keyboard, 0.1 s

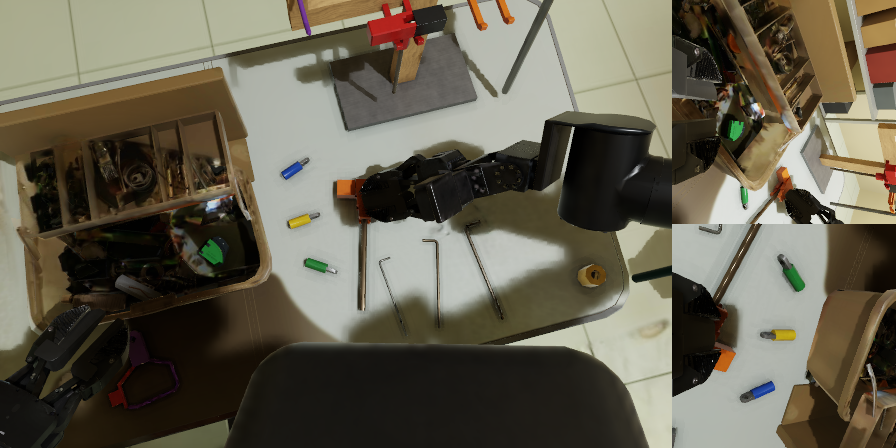R 55 764 221, -71 70 2, -32 -35 88, 0. L -284 633 25, 37 52 77, 90 0 -43, 18. Camera 780, 0 97 23, 100 0 0

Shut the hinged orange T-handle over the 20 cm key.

R> a1 f2
